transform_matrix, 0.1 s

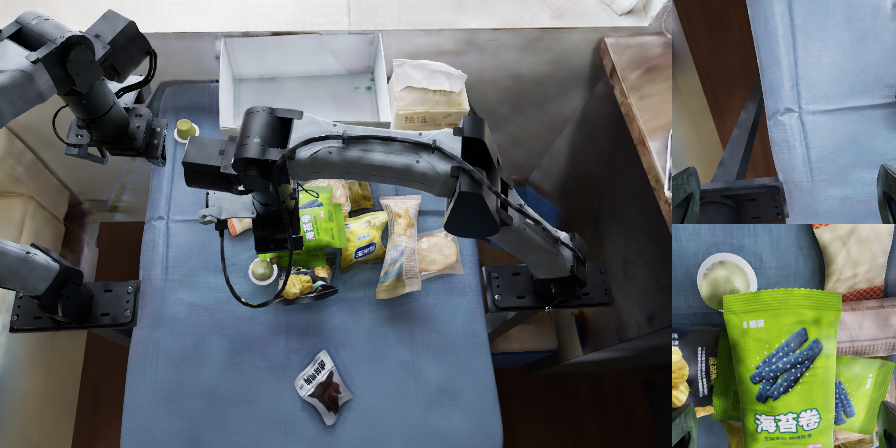R 90 46 116, 6 2 -100, 100 7 6, 89. L 190 271 156, -1 0 -100, -11 -99 0, 89. Camera -225 -27 860, 38 -2 -92, -4 -100 0
right matrix: -0.069 0.996 0.055 0.090 0.997 0.068 0.020 0.046 0.016 0.056 -0.998 0.116; gripper: 0.089
left matrix: 0.994 -0.105 -0.011 0.190 -0.105 -0.994 0.000 0.271 -0.011 0.001 -1.000 0.156; gripper: 0.089

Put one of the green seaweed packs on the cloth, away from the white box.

right matrix: -0.068 0.995 0.073 0.093 0.998 0.069 0.000 0.042 -0.005 0.073 -0.997 0.115; gripper: 0.088
left gripper: 0.088
